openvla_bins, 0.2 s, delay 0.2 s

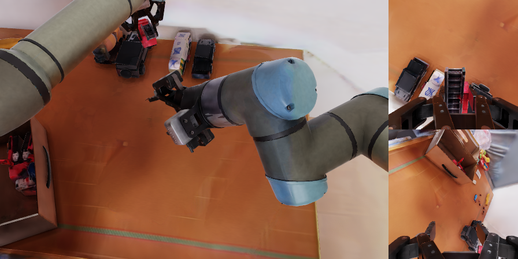R -60 -30 658, -59 6 81, -47 -83 -28, 70. L -133 -272 942, 13 55 83, -93 36 -10, 41. Camera 856, -5 -52 -85

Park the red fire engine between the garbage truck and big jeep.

128 128 128 128 128 128 204 131 128 161 147 141 156 2
